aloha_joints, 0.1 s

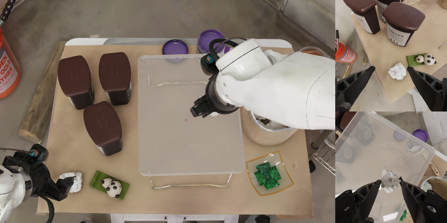R joints 36 -67 -54 -96 142 36 -14, 480 -92 154, 24 14 -96, 51 -86 0, 42. L joints 110 -25 -94 -122 -48 57 -14, 357 264 75, 40 -28 -87, -56 -83 0, 85. Camera 84 19 1054, 39 -1 -92, -3 -100 0
[1.923, -0.444, -1.642, -2.121, -0.837, 1.003, -0.236, 1.00, 0.620, -1.172, -0.939, -1.679, 2.486, 0.636, -0.249, 0.49]

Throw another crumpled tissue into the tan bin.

[1.886, -0.293, -1.537, -2.161, -0.942, 1.000, -0.188, 1.00, 0.681, -1.131, -0.944, -1.715, 2.511, 0.650, -0.266, 0.32]
